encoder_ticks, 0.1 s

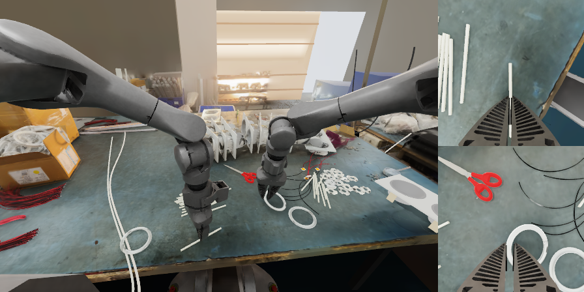R joints 20 -39 -130 -97 163 -17 -52, 292 -175 39, 19 -4 -98, -17 -99 0, 13. L joints -21 25 128 -107 -124 53 23, 131 78 14, 0 0 -100, -86 -51 0, 2. Base. Camera -236 23 587, 86 -1 -50, -1 -100 0
2277,1603,570,945,3902,1849,1457,13,1809,2332,3502,835,642,2653,2306,2,0,0,2048

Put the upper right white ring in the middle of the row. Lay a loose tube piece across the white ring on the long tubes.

2278,1603,573,944,3905,1849,1454,0,1808,2332,3502,835,643,2657,2304,0,0,0,2048
